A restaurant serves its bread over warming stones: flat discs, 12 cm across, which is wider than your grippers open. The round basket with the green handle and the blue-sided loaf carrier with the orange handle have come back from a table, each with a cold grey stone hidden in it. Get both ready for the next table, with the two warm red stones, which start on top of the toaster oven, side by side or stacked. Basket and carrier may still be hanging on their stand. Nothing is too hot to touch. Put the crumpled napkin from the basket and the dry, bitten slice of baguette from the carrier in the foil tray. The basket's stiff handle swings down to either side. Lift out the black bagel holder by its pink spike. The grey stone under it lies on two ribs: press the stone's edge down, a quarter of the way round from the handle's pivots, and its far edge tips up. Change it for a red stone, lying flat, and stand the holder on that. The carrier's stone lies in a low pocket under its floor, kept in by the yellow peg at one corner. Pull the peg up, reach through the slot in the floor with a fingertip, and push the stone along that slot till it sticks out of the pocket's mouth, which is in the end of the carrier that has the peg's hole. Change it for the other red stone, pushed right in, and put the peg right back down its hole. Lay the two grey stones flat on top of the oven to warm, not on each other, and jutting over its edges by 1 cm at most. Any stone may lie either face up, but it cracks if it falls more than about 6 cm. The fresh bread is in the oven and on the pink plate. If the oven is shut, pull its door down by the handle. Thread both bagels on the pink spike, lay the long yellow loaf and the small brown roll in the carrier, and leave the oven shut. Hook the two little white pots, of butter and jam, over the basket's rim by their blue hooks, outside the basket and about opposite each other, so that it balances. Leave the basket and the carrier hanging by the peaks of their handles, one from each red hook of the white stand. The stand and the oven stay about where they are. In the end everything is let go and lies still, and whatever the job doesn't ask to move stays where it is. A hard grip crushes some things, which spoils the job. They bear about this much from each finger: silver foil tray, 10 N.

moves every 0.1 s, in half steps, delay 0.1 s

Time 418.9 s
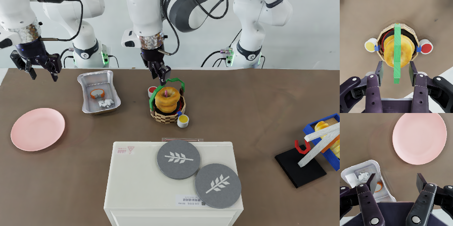C554 R401665400499600499400499508066e395585520 L494678414514599499437509577045e581594485

L494502502
L496502502
hold
hold
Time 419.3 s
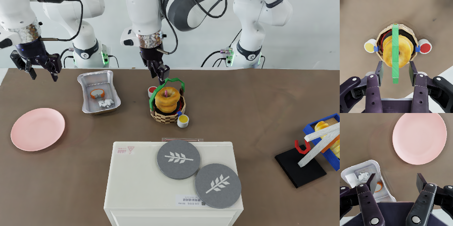C554 R401665400499600499400499508066e395585520 L493678415514599499439509578045e581594485

L500502496
hold
hold
hold
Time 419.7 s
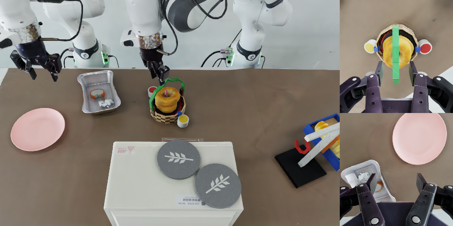C554 R401665400499600499400499508066e395585520 L493679415514599499438509578045e581595484

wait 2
L504516500
L506534498
L510554498
L512570498
L512570498
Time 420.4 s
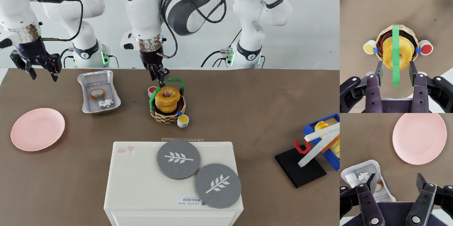C554 R401665400499600499400499508066e395585520 L494683414514599500439509579045e581595483

L514562498
L512540500
L510522500
L510510500
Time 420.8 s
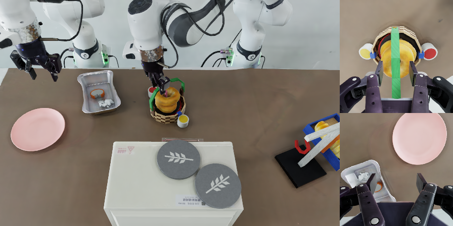C554 R401665400499600499400499508066e395585520 L494691414514599501439508579045e580596481

L508506500
L508506500496498502460
L508506500496498502460
L510504502496498500460
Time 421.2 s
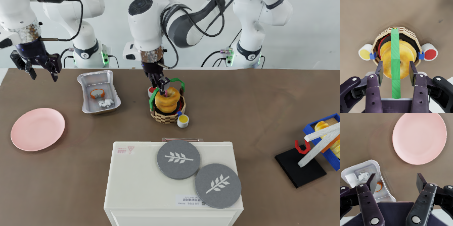C554 R401665400499600499400499508066e395585520 L494691414514599501439508579030e580596481

L512500502496498500470
L510496504496498500485
L510496504498498498486
L512496502502498502486
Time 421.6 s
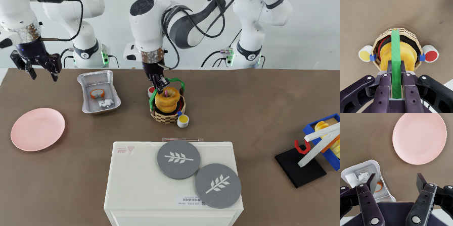C554 R401665400498600499400499508066e395585520 L494692414513599499439508579015e581596482

L512496498508498504490
L508496498512498508490
L504496498516500510490
L502472500514502508490
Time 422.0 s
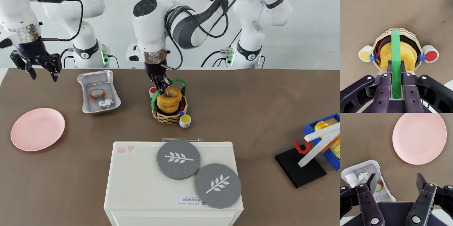C554 R401665400498600499400499508066e395585520 L496692413512599501437506578015e582595483

L498450502510502506490
L496422504508504504490
L492394506508504504490
L504382494506506506490
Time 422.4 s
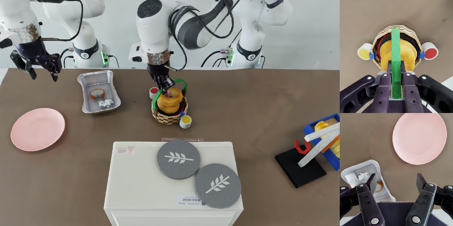C554 R401665400498600499400499508066e395585520 L498688412512599503437505577015e583594483

L518382482506508506490
L553408461506510506490
L579436441506512504490
L601456428506514504490
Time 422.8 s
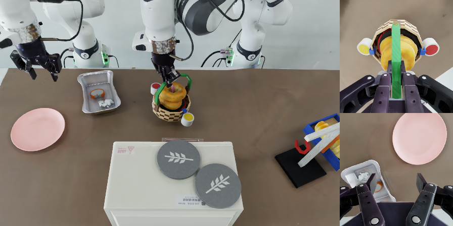C554 R401665400498600499400499508066e395585520 L504677408512599502439506579015e585593486

L611468422506514504490
L615474424506514504490
L615474428504516506490
L611472428502516506490
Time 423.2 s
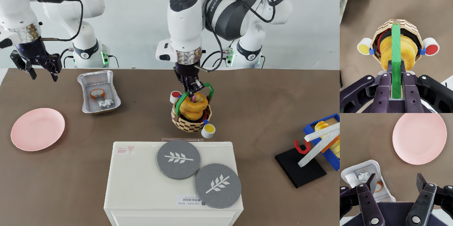C554 R401665400498600499400499508066e395585520 L523675394513599502443506582015e590592486

L607470426502516506490
L605470424500516506490
L605472420500518506490
L605472416498518506490
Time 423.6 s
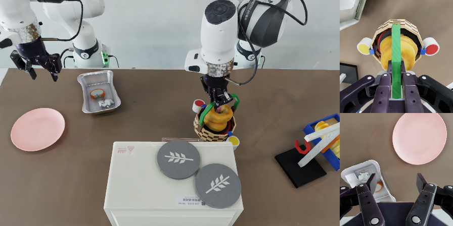C554 R401665400498600499400499508066e395585520 L544674382514599502448506585015e594591485

L608470412498518506490
L606470406498518506490
L606468402496518504490
L602472396496518504490
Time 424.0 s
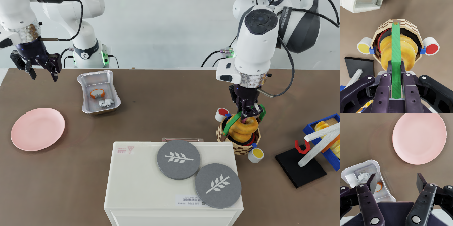C554 R401665400498600499400499508066e395585520 L567672370513599500454506588015e598591483

L598476390496518504490
L580484389498516502490
L560490391498514502490
L532494401500510502490
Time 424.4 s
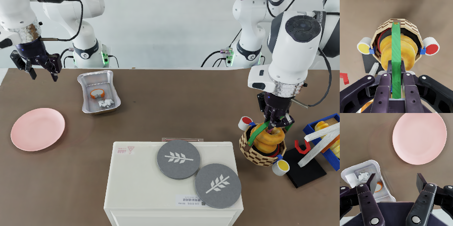C554 R401665400498600499400499508066e395585520 L582671361513599498458507590015e601593479

L514496410500508502490
L499492432502508502490
L493488452502508502490
L491484468502506502490
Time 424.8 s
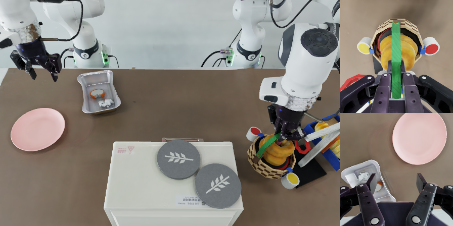C554 R401665400498600499400499508066e395585520 L587673351512599497459508591015e602597472

L490482476502506502490
L490480480502506500490
L490482480502506500490
L488482478
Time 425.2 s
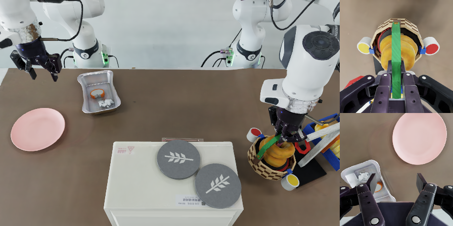C554 R401665400498600499400499508066e395585520 L587673351512599499460506592015e602598470

L488480474
L492478476
L496478482
L500480490
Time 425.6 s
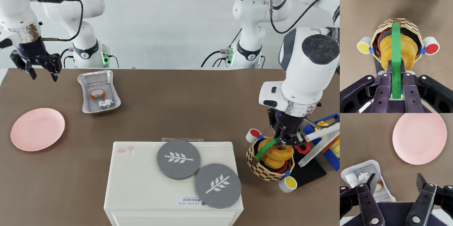C554 R401665400498600499400499508066e395585520 L586672349512599498462506592015e602600468

L500488498
L500496502
L500500504
L500502506
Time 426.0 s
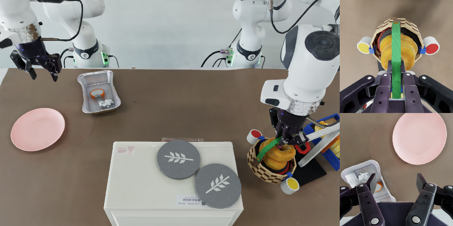C554 R401665400498600499400499508066e395585520 L585670348512599497462507592015e602600467

L500502506
L502502504
L502502504
L502502504
L502502504
L502502504
L502502504
L502500504
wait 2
L502496502
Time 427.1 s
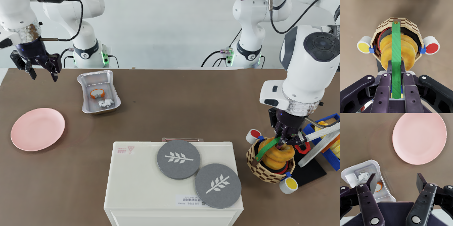C554 R401665400498600499400499508066e395585520 L585671348512599498462507592015e602600467

L502496502
L500492492
L498488482
L498488472
L499488462
L503492454
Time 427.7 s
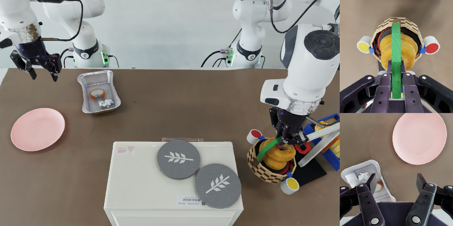C554 R401665400498600499400499508066e395585520 L586669347512599497462508592015e602600467

L505500448
L505508444
L505512444
L505512446
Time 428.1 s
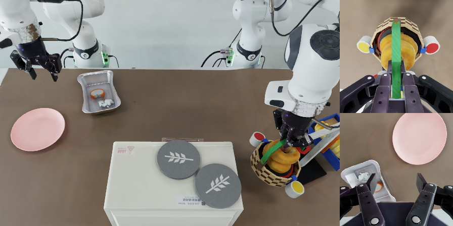C554 R401665400498600499400499508066e395585520 L587668343512599496461509592015e602602464

L503510450
L501506460
L497504470
L496504478
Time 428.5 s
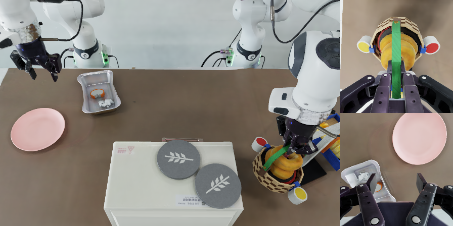C554 R401665400498600499400499508066e395585520 L589668339512599496461508592015e602606460

L494504482
L496516482
L496526482
L498534478
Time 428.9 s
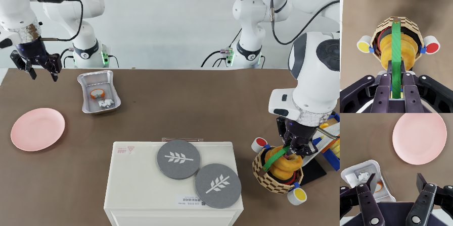C554 R401665400498600499400499508066e395585520 L588670339512599497461507592015e602607459

L498536478
L500526478502502498490
L500518480504502496490
L498510484506502496490
